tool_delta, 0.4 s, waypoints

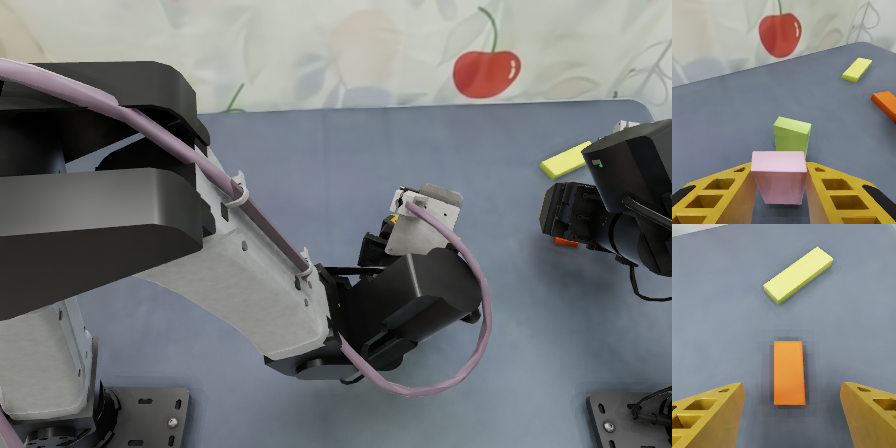R 310 468 335, 14 71 69, 98 1 -21, 62. L 107 465 304, 39 33 86, 91 -1 -41, 29. Camera 537, 0 83 56, 100 -1 0

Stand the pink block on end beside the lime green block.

R500500500500500500501 L498499499501500500471
